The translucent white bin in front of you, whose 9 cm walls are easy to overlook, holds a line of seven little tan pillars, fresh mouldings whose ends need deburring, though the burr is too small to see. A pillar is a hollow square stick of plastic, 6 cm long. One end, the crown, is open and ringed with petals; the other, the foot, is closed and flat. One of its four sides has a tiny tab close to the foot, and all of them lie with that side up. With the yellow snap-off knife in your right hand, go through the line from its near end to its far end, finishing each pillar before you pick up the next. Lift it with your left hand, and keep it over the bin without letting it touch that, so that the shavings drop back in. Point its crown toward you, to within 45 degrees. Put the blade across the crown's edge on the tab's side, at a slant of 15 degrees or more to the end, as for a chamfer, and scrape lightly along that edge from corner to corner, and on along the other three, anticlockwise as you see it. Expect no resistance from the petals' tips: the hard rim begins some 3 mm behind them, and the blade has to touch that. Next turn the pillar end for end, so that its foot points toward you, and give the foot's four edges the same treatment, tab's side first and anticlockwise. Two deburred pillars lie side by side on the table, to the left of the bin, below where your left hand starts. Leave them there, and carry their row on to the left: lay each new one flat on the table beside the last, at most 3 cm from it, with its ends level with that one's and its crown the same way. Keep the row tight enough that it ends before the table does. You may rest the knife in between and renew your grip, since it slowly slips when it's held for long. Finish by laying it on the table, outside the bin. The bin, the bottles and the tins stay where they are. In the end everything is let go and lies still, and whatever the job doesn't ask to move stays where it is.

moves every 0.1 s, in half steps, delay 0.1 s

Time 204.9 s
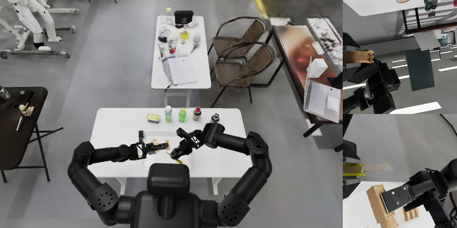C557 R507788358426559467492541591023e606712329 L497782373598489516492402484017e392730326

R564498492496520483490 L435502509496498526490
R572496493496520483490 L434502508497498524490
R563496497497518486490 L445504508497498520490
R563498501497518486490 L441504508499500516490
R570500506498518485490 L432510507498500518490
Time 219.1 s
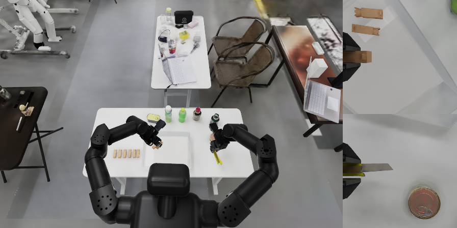C557 R575812378497600503595502530023e611710325 L483817390532595505577477441017e414724344

R471458489505490503490 L510480495501494484490
R463454479505486503490 L514472492499492478490
R452444475507482504490 L512468489499490476490
R471462486505488503490 L509478494499494483490
R469466485503488502490 L511482490499494483490
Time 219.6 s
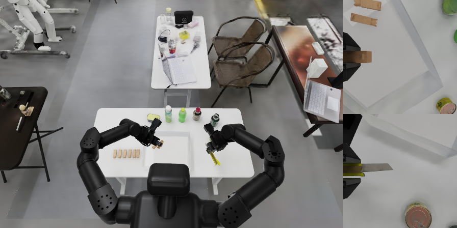C557 R567802373494600506591503541023e614706321 L485812388546589507576465446017e405724339

R457462478505486503490 L516476489499492478490
R443456474507482504490 L514472485499492476490
R465470485505488503490 L510482492499494483490
R462474486505488503490 L510482492499494483490
R450472478505486503490 L516476489498494477490
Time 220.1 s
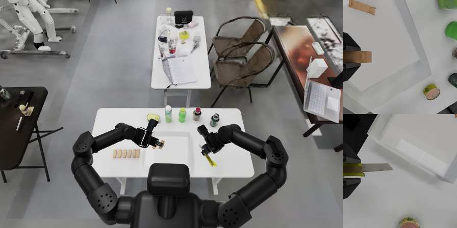C557 R557795367491599508586504551023e615703320 L488806385560580510572452450017e398726334

R437466473505482503490 L515474488497492475490
R459476486503486502490 L510484492498494485490
R455480489505486503490 L509484489496496483490
R442480483507484504490 L515476488497494475490
R434478478507480504490 L512478489497492475490
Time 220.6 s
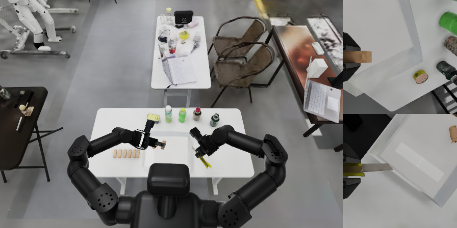C557 R543790361487599510579504562023e613702322 L492801383573567512565438455017e393728329

R434482480507478504490 L515476483495492471490
R430484484507474504490 L521468482493492465490
R450490490505482503490 L510480487495494478490
R453494492505482503490 L512480489494494475490
R448496493507476504490 L517468487493494465490
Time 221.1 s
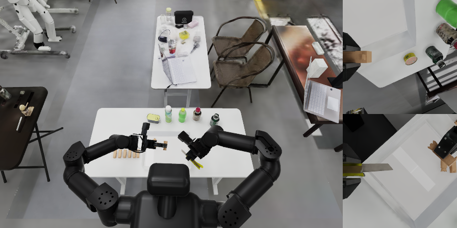C557 R530787358482598512567503574023e607700328 L496794380587548515550422462017e389731323

R441494492506470506490 L516472482491494461490
R448496493507470504490 L515472483491494461490
R454498498508472505490 L511476486488494462490
R459500498507472507490 L510476487488496462490
R467500500506472506490 L507480493491496461490
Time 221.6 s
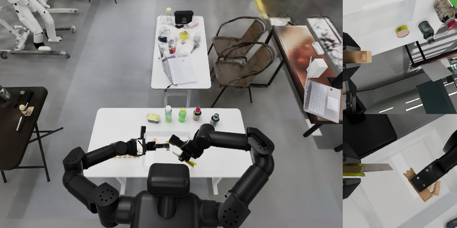C557 R517787357474596513546500589023e602701332 L499786375597517516521406471017e388736319

R469500500507474504490 L508484495490498463490
R481498500505484503490 L504494498492498479490
R485500498503488502490 L503492499495500478490
R485500502503486502490 L503484499495500471490
R486500500502488501490 L503494499493500477490
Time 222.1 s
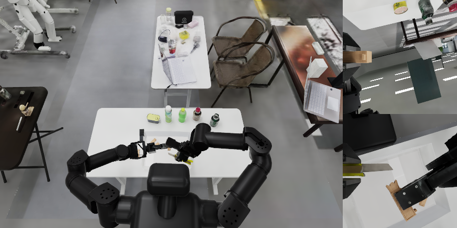C557 R512787357469594512531498595023e599702334 L500782374598492516495403478017e390741319

R487500502 L502494501494500480490
R486500503 L502490501495500478490
R488500504 L502494501497500486490
R490498505
R488500504
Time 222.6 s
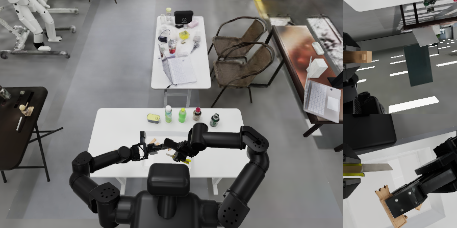C557 R510787358469594512529498596023e597702336 L501781374597480517483403481017e393745319

R491498504
R496498502
R498498503
R498498503
hold
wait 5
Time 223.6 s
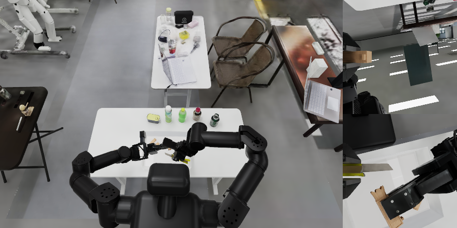C557 R509787358468594512529497596023e596702336 L501781374596479517482403481017e393745320

R502498508
R502496515
R502494520
R503492518
R502494513
R502496513501500503490
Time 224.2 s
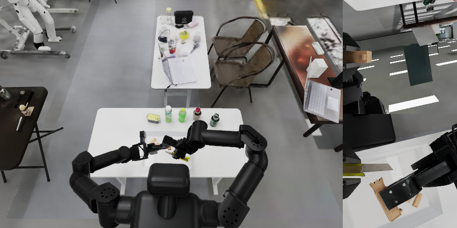C557 R509786362468594512529498596023e596701336 L501781374596479517482403481017e393745320

R503496514
R505496510
R504496509
R504496512
R503496511
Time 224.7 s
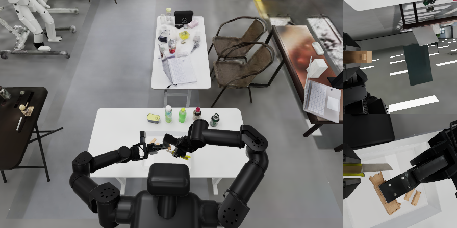C557 R510786364467594511528498596023e596701336 L501781374596479517482403481017e393745320

R501498506
R502498504
R502498504
R502498504
R502498504
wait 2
R502504504
R504508505
R504514505
R506518506
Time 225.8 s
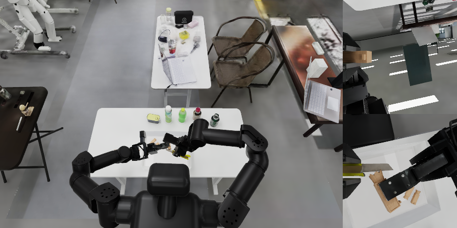C557 R510786365467594512528498596023e596702336 L501781375596479517483403481017e393745320

R506518506
R505518503 L500500496
R506518506503496502490 L500500496
R505520508506492506490 L500500496
R502520504513486513490 L500500496
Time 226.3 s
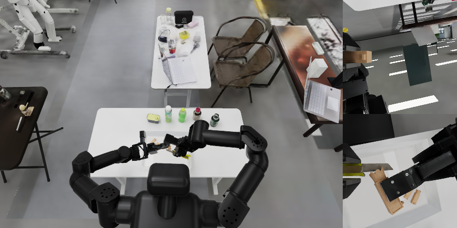C557 R510790366464593513525496597023e599704335 L501781375596479517483403481017e393745320

R500520500519480519490 L500500496
R500518496520478522490 L503500495
R500520486515478521490
R500520488516478519490
R501520491516478519490
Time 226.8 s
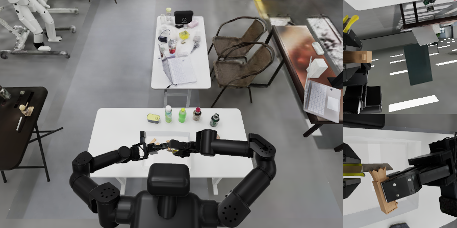C557 R509792369445580523507477597023e609710327 L501781374596479516482403481017e393745320

R500518493515476521490
R501518498516478519490
R502516501516478519490
R499514502516478519490
R499514506516478519490
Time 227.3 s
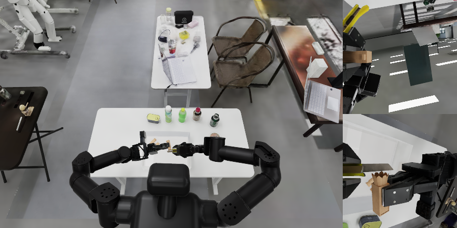C557 R508792371426563523493458591023e614716321 L501781374596479517482403481017e393745320

R496514507516478519490
R496514502507488511490
R494512499503492507490
R488502500508488510490
R491502504506490509490
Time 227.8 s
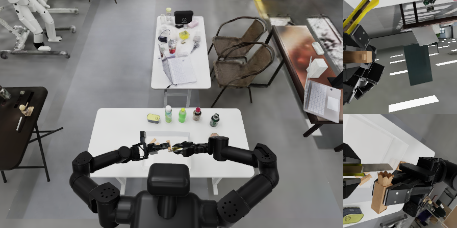C557 R507793374417551520487447584023e613721321 L501781374596479517482403481017e393745320

R492504502501494503490
R491500499
R489498498
R491496499
R491494499
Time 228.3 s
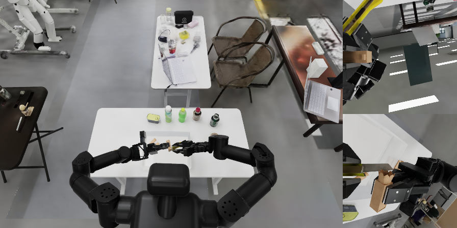C557 R507793375416551518485446583023e612722322 L501781374596479517482403481017e393745320

R490494501
R490494501
R493494500
R493494500
R493494500
R496494500
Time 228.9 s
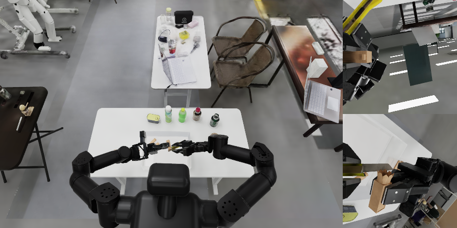C557 R506793375416551518485447583023e612722323 L501781374596479517482403481017e393745320

R497496501
R497496501
R497496501
R496498500
R496498500501500503490
R496498500
R497498501
R502498501
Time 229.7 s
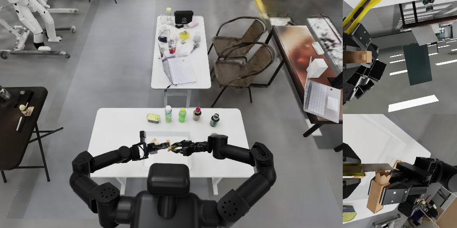C557 R505793375415550517485446583023e612722323 L501781375596479517482403481017e393745320

R506498501
R511496502
R515498502 L499504497
R517498506 L499504497
R519498507
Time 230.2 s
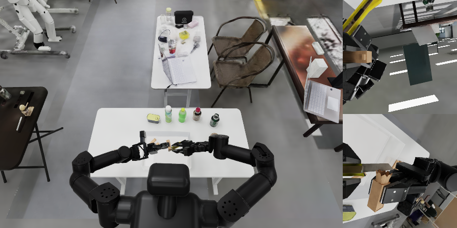C557 R507792375415549517485446583023e612721322 L501780374596479517482403481017e393745320

R522498507498500492490
R525498506498500485490
R523498498499500476490
R522500490497500467490
R517496484497498463490
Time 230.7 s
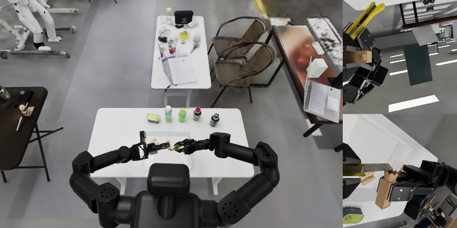C557 R512792375424563516477451584023e613716322 L501781374596479516482403481017e393745320

R515494483497498463490
R510490485496496465490 L498498503
R507488488494496464490
R506486494495496462490
R504484498497496463490
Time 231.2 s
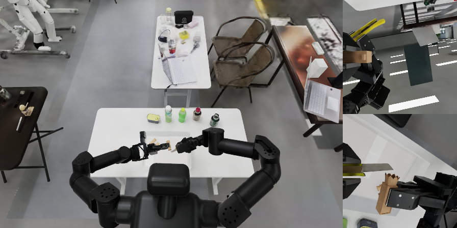C557 R515789373449585512462465586023e609706326 L501781374596479516482403482017e393745319

R499486502498496468490
R495490504498496473490
R497498505498498485490
R496502507499498494490
R502508504
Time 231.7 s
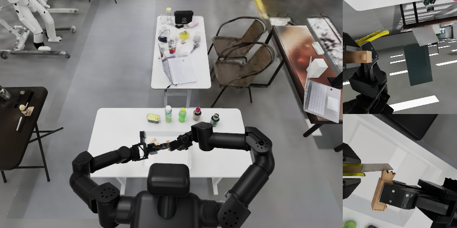C557 R513786375464593510455473585023e601698332 L501781374596479517483403481017e393745320

R501508503
R502510501
R503510502 L504498498
R504508500 L505498496
R504508500 L503500495
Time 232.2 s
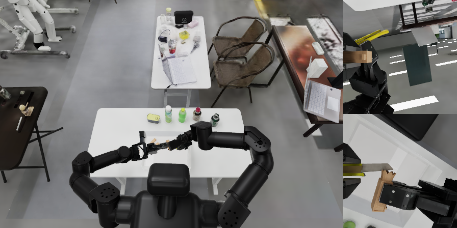C557 R513786375464593509454474585023e600698333 L500781375596480517483403481017e393745319

R504508500 L503500495
R504508500 L503500495
R504506500 L502500497
R504506500 L502500497
R504504500 L502500497
R504504500 L502500497
hold
hold
R500502500
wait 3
R498498499
R498494499
R497488498
R497484498
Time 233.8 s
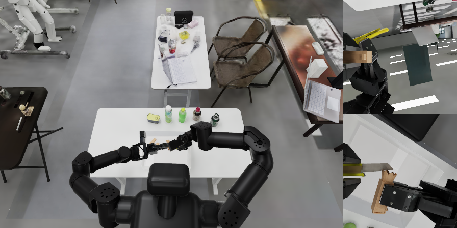C557 R513787375465593509455475586023e600698333 L501781374596479517482403481017e393745319

R494480499
R494478499
R494480499497504505490
R495482497490506508490
R499492490480510513490
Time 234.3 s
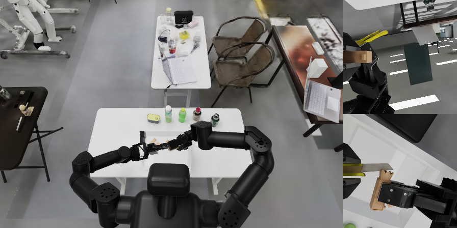C557 R513784373464593506457477587023e601698332 L501780374596479516482403481017e393745320

R503502483472514515490 L499504502
R505510480469516516490 L498504503
R501512475466514517490 L497502505
R500512474465514518490 L497500505
R498512477466516517490 L497500505
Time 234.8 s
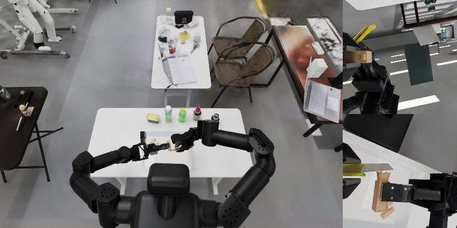C557 R513785369450586487471497596023e604704331 L501781374596479516482403482017e393745320

R497510479466516517490 L497500505
R494508480466514517490 L497500505
R493508481466514517490
R490508482466514517490
R492508483466514517490
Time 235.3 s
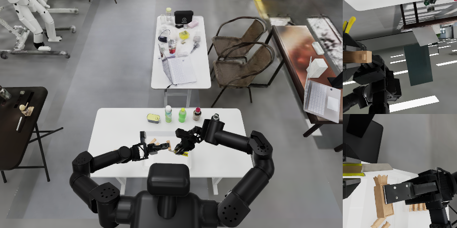C557 R511787365436571472483523596023e605711330 L501781374596479516482403481017e393745320

R491508485466514517490
R492506490470512514490
R493504493475508513490
R494502499488504509490
R496502502
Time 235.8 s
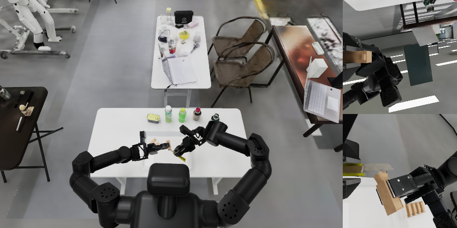C557 R510789364426557465489542590023e605717330 L501781374596479516482403481017e393745320

R496498502
R496498502
R499498502
L502500497
L502500497
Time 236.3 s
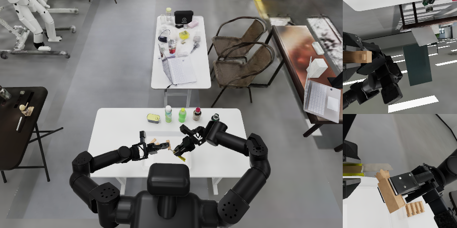C557 R510789365425556464488542590023e604718331 L500781375596479517483403481017e393745320

L502500497
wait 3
R496498500
R491500499
R487502499
R485502498
R487504499
R487504499
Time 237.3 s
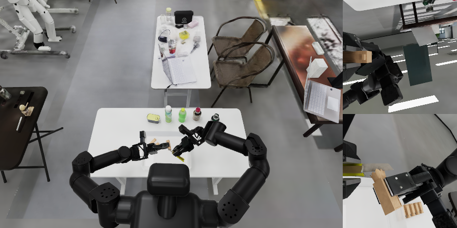C557 R507789364425556464488542590023e603718331 L501781374596479517483403481017e393745320

R487504499
R487504499
R490500489
R495496478
R502490466
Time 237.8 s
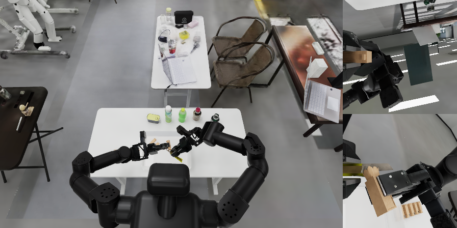C557 R505790362425556465488542590023e603718332 L501781374596479516482403481017e393745319

R508488465
R506494475
R504500486504504490490 L499500502542490508490
R503502488509508482490 L499500502588482515490
R501496487513508480490 L498494499599480515490
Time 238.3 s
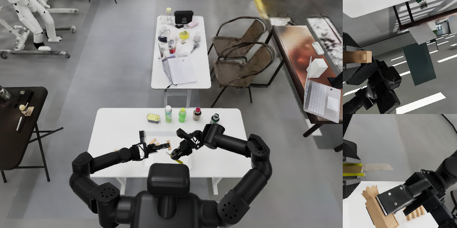C557 R506789358428562469495539592023e606715329 L501781374597480516490414450017e393747318

R503496488514508481490 L498496499599478515490
R503496488514506481490 L501500498599478515490
R503494488513508480490 L501504498599478515490
R502492489513508480490 L497506501598478516490
R502492489513506480490 L496504502598476516490
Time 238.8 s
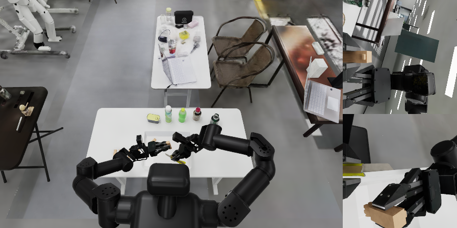C557 R507789356438577485510527596023e606709329 L501781374597480515513491401017e396753316

R504492490515506479490 L497502505599476515490
R504492493515506479490 L496500510590480514490
R501494494507502488490 L495498511559486508490
R499494497507502488490 L494494513554486508490
R502498497505504492490 L497496505548488506490
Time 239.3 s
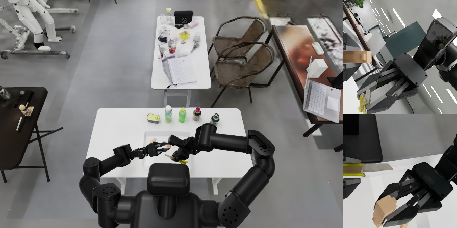C557 R508788356451587497520515597023e604705331 L501782373597481515524559423017e402757318

R499494497507502488490 L495490511555486506490
R503500499505502492490 L497494508546490505490
R498496499507502488490 L496488510557486507490
R501500498505504492490 L497492508548488506490
R497498501507502488490 L496484507564486507490
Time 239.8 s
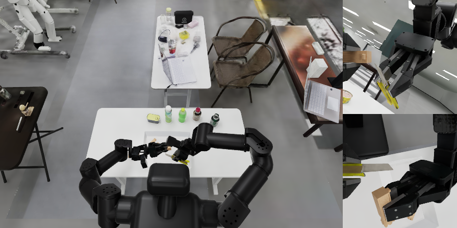C557 R508787357458591504524507597023e601702333 L501781374597480515524588460017e400757316

R502500504510506485490 L497494505590480514490
R500498504510504485490 L496486502602478514490
R501498503505502492490 L497486498558488505490
L498490496514498500490
R502502497 L499496502
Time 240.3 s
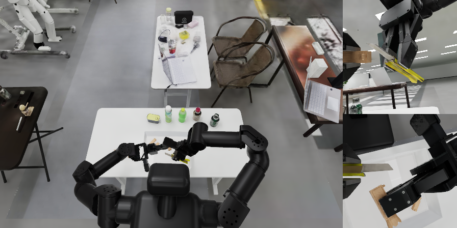C557 R508787358466594511529499596023e597700336 L501781374597480516517597518017e396756312

R500502496 L498496503
R500502496 L498496503
R502502497 L498496503
R502502497 L498496503
hold
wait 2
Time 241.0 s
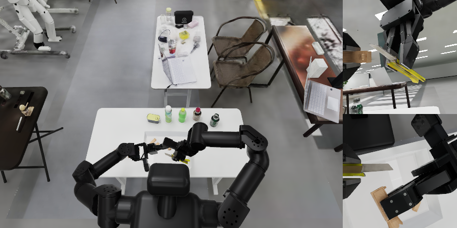C557 R509787358467594511528499596023e596700336 L501781374597480516517597519017e396756312

hold
R503498507
R503496514
R504494519
R506494518
R503496514
R502496513500498500490
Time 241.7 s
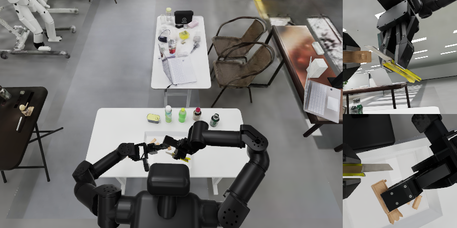C557 R510786361467594510528499596023e596699336 L501781374597480516517597519017e396756312

R503494514
R501496510
R501496510
R500496512
R501496510
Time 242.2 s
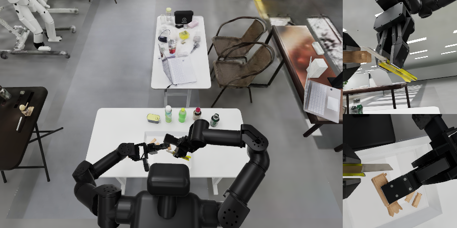C557 R510786363467594510527500596023e596699336 L501781374597480516517597519017e396756312

R500498504
R500498504
R500498504
R498498503
R498498503
R500498504
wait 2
R500504504
R501508506
R501512506
